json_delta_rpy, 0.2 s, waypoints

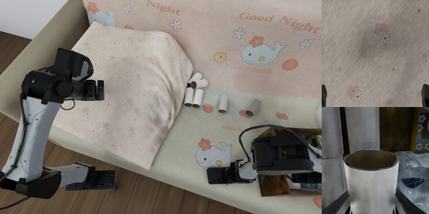R -15 -536 99, 11 0 -99, -7 -100 0, 40. L 268 259 315, 49 1 -87, 0 -100 -1, 98. Camera -102 14 892, 46 -3 -89, -4 -100 1

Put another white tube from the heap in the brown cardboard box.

{"right": {"position": {"x": -4.8, "y": 6.2, "z": -12.9}, "rotation": {"roll": 2.7, "pitch": 1.6, "yaw": 0.5}, "grip": 0.56}, "left": {"position": {"x": 0.0, "y": 0.1, "z": 0.1}}}
